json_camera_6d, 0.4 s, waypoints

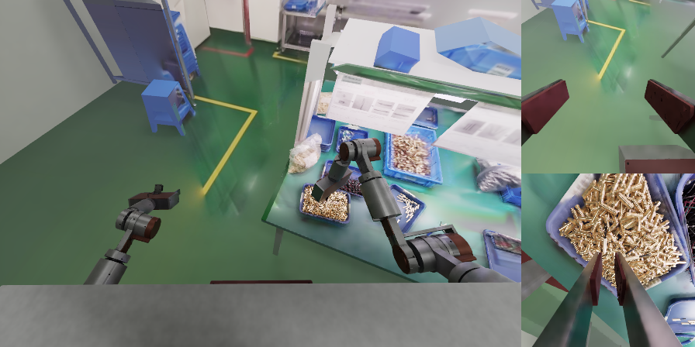R 269 106 914, 0 59 81, 82 -46 34, 13. L -404 83 940, 1 -19 98, 100 -2 -2, 84. Base. Camera 886, 0 -59 -81
{"right": {"position": [0.269, 0.106, 0.914], "rotation": [-0.574, -0.662, 0.482, 0.819, -0.462, 0.340], "gripper": 0.013}, "left": {"position": [-0.404, 0.083, 0.940], "rotation": [-0.023, -0.982, -0.190, 1.000, -0.020, -0.016], "gripper": 0.084}, "base": [0.000, 0.000, 0.000]}

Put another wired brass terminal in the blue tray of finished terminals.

{"right": {"position": [0.257, 0.112, 0.929], "rotation": [-0.532, -0.686, 0.497, 0.847, -0.426, 0.318], "gripper": 0.012}, "left": {"position": [-0.404, 0.083, 0.940], "rotation": [-0.025, -0.982, -0.189, 1.000, -0.022, -0.017], "gripper": 0.084}, "base": [0.000, 0.000, 0.001]}
